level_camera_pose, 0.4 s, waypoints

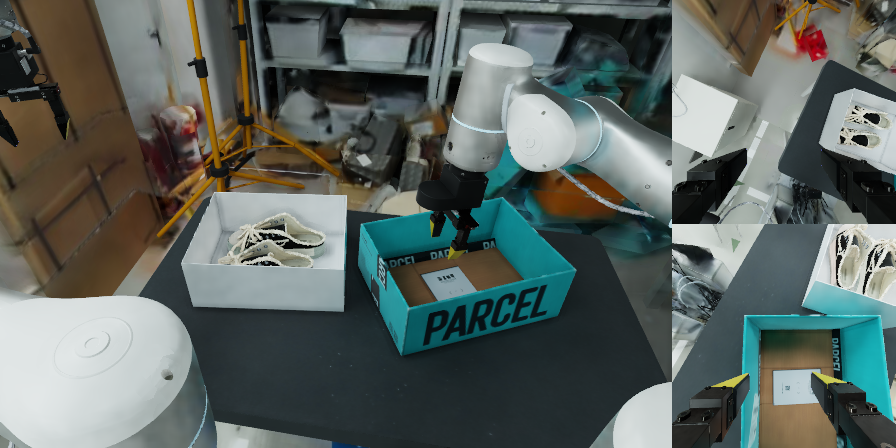R 224 593 674, -9 99 -5, -28 3 96, 66. L -579 405 775, 3 100 1, 96 -3 28, 84. Camera 830, 0 63 78, 100 0 0
R556648419491599495472503596066 L355601444503600501596497528084

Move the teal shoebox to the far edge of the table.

R584663408500600500473500596066
